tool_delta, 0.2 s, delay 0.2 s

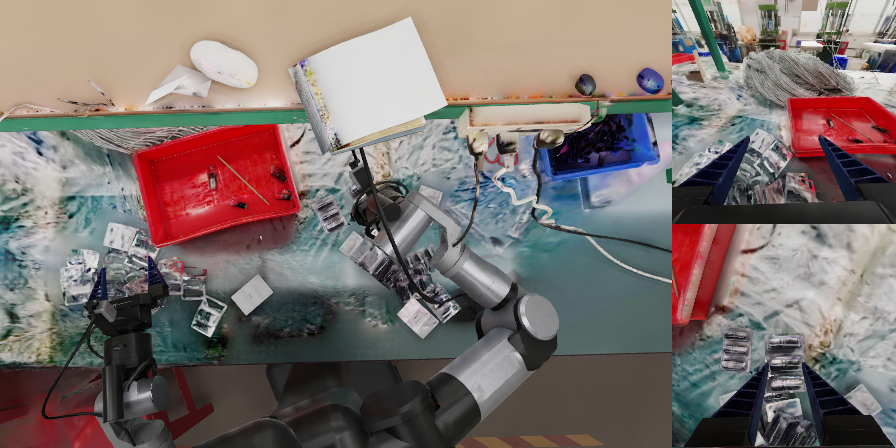R 74 1004 143, -23 91 36, 84 0 55, 50. L -462 906 -22, -23 27 94, 97 -2 24, 103. Camera 1071, 0 100 8, 100 0 0

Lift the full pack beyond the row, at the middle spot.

R504479493511500506458 L499509495494496492485
